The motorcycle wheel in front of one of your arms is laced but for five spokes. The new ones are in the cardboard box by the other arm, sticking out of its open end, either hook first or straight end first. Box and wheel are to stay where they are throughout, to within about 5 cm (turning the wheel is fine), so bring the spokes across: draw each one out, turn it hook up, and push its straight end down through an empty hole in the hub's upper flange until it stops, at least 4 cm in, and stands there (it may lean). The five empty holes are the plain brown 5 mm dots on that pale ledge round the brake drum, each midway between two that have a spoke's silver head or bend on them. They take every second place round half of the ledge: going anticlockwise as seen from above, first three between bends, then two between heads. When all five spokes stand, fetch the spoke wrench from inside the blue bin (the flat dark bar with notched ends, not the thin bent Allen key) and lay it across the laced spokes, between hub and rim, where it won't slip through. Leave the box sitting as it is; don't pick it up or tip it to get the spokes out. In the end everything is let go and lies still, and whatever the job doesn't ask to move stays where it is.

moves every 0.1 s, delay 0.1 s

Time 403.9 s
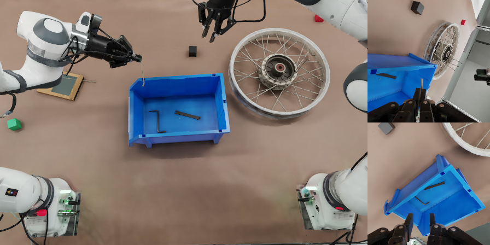C571 R520687389472589463580500440026e608618317 L468698378589546501539423550002e378601284

R492497500496503503500 L573497509451481479499
R492497500496503503500 L575499510450485478499
R492497500496503503500 L576501511450487478499
R492497500496503503500 L572504511453490480499
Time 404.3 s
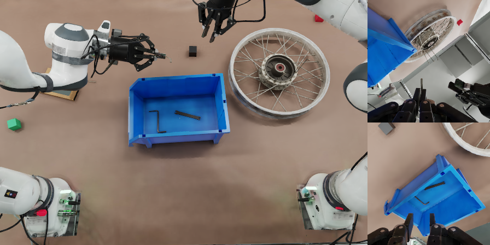C571 R520686389472588463580500440026e608618317 L492694379598520501508457590002e384605296

R492497500496503503500 L568506511455492481499
R494498501497503502500 L557507510462495484499
R495499502497502501500 L548507510468497487499
R496499502 L530507509480498492499
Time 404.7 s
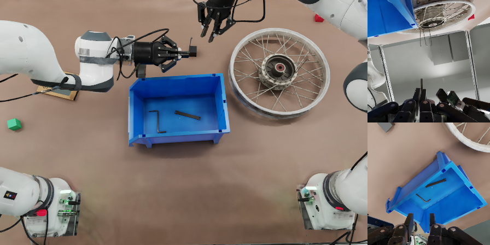C571 R519686389470587462579500438026e608618318 L508694380600504502499490599002e388610306

R496498501 L516506508488499496499
R497498500 L507506506494499499499
R498498499 L503504504496499500499
R499498499 L502504503
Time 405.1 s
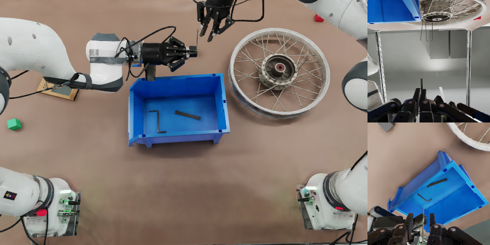C571 R518686390469587461578500438026e608619319 L512694381600500503497498600002e390613310

L502505502
L502505501
L502505501
L502505501
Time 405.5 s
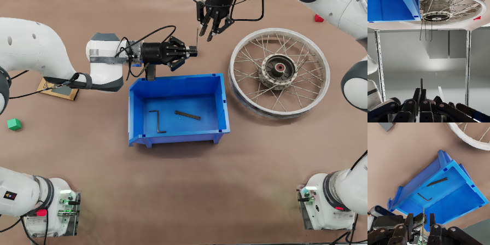C571 R518686390469587461578500438026e608619319 L512694382600500503497499600002e390613310

L502505501
L502505501
L502505501
L501505502
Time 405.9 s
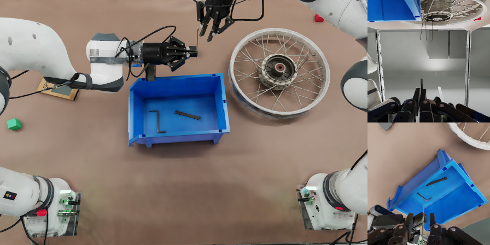C571 R518686389469587460578499438026e608619319 L512694381600500503497500600002e390614310

L501504502
L500502502
hold
hold
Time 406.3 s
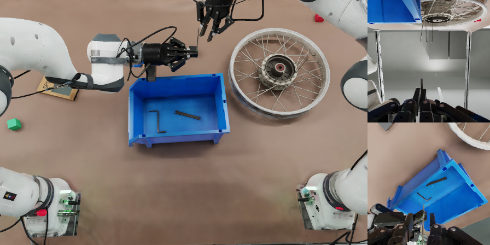C571 R518686389469587460578499438026e608619319 L512695382600500503497501600002e391614311

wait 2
R494500492
R488500485
R484500480
R483502478
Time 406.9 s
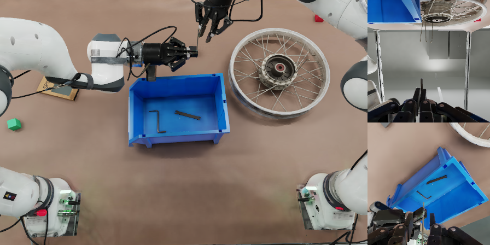C571 R516685387469586459579499438026e607619319 L512695382600500503497500600002e391614311

R486503481
R490503484
R496503489
R500503493503501500500
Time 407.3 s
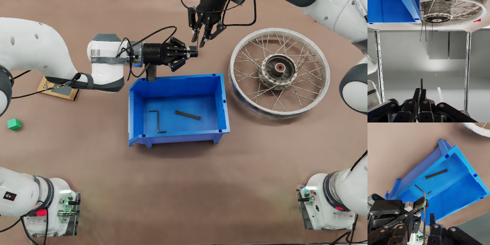C571 R511685383470586458579498439026e606619318 L512695382600500503497500600002e391614311

R503502495503501500474
R503502495503501500474
R504501495503501500475
R503501495503501500491
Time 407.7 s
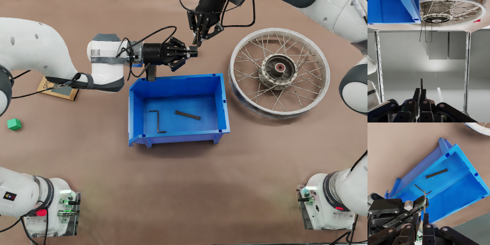C571 R511686383470586458579498439002e606619318 L512696383600501504496500600002e391614311

R503500495 L502499497
R503500495 L502499497
R503500495 L502499497
R503500495 L501499497
R503500495 L501499497
R502501495 L501499498
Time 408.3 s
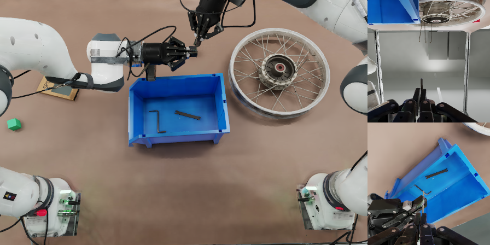C571 R511685382469586459579499438002e606618317 L512695382600501504496500600002e391614310

R502502496 L501500498
R501503496 L500501498500501500515
R501504497 L499502499500501500515
R500505498 L498503499500500501515
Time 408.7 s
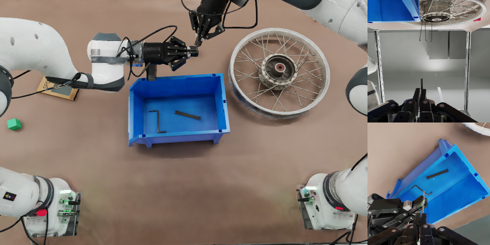C571 R511684382469587461578500437002e607617315 L513694382600500503497500600013e391614310

R501506498 L498503500
R503507498 L498503500
R503508498 L497502500
R504508499 L497502500
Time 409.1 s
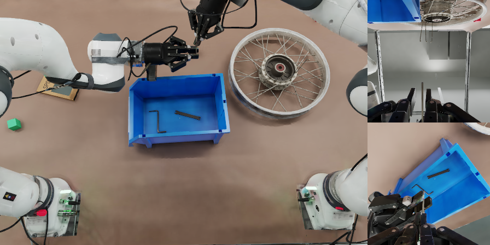C571 R511684382468587462578501437002e607616315 L513695382600501503497500600017e391614310

R504508499 L497502501
R504508499 L497502501
R504508499 L497502501
R504508499 L497502500
R503507499 L490502500
R502505499 L484501500
R501503499 L477501500
L472501498
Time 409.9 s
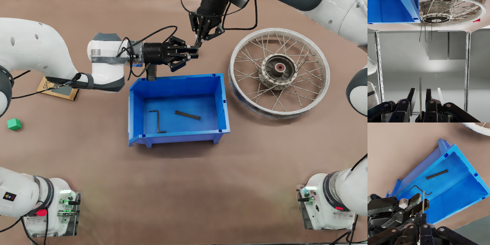C571 R512685381469587461578499437002e607616315 L512695383600501504496500600017e391614310

L468499496
L467497493
L473497491
L480497490500503499500
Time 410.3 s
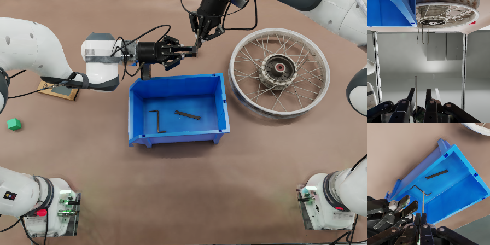C571 R512686381469587461578500438002e607616315 L505696384600502505495500600017e389613309

L486497489500503499500
L489498490500503499500
L490498491
L490498491
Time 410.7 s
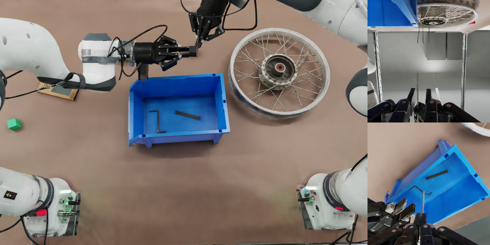C571 R512686381469587461578500438002e607616315 L505696384600501505495500600017e388612309

L490498492
L490498492
L490498492
L490498492
L490498492
L490498493
L493498495
L496498497
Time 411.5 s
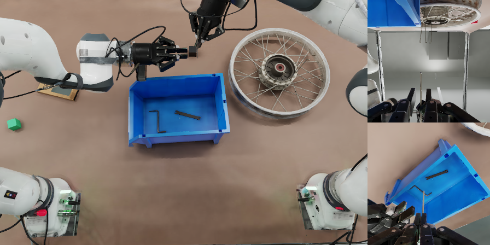C571 R512686381469587461578500438002e607616315 L502696382600501503497500600017e387612308

L499498497
L500499498
hold
hold
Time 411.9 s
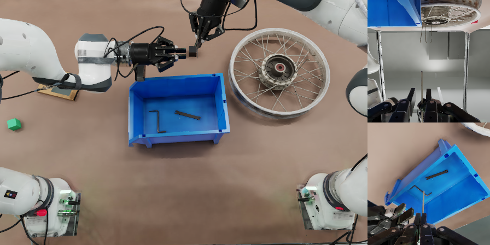C571 R512686381469587461578500438002e607616315 L502695382600501503497500600017e387611307

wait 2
R521509503500492500498 L484501498510502505500
R542518505500483500498 L467503497520504510500
R561525507500476500498 L451505498534505515500
R572530511500473499498 L442506498543505519500
R575531512501472498498 L440507496548507521500
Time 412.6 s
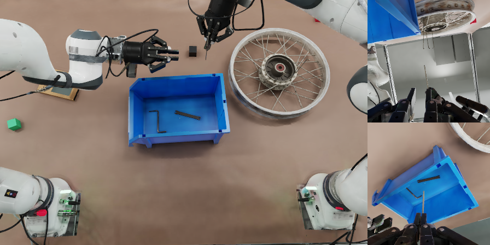C571 R526691382476586455589501455002e609617316 L491697381599513498505475597017e384608302

R573532511501472498498 L441508494550509522500
R571531510501471498498 L442510494550513522500
R571531509501471498498 L443512495549516523500
R571530509501471498498 L443515498547520522500
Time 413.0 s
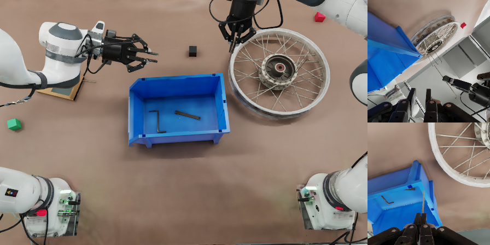C571 R547700385490586450599502483002e612617319 L473700379593537498527436572017e379603291

R572530510501471498498 L444517500546522522500
R572530510502471498498 L444519502545525521500
R573530510502470498498 L445521504544527521500
R570530509502471498498 L445522506541531521500
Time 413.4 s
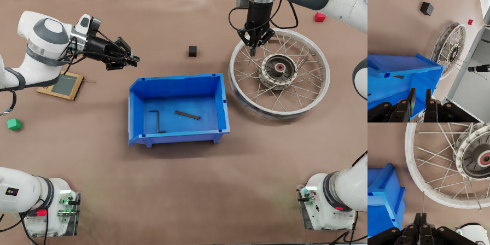C571 R568709388505586449599502513002e615618321 L455706379581559498557423528017e377601284

R568531509502472498498 L446523507540533522500
R549534506503480498498 L446524510537536521500
R531537502503488498498 L447525511535538521500
R516532501503493498498 L447527513532540521500
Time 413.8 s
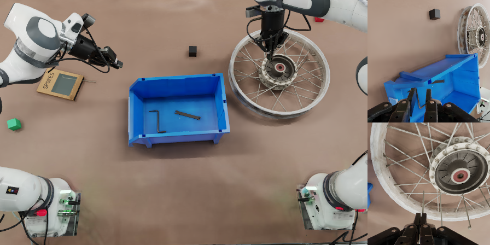C571 R584720389515585450594503533002e617618321 L437714380563577497575438476017e375600281

R509526502503495498498 L447528515531542521500
R506515505503496497498 L449530517528544520500
R505508507504497497498 L450533519525545520500
R504504508504497498498 L452536521522545520500
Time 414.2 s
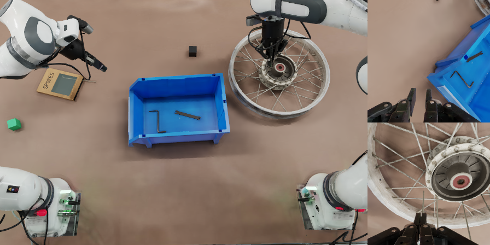C571 R586726387516585450594503535002e617618322 L419722381543590497565468431017e375600283

R504503508504497498498 L454539524519545520500
R504502508503497498498 L457541526517545520500
R504502507503497497498 L459541526514545519500
R504502507503497497498 L464541526512541517500
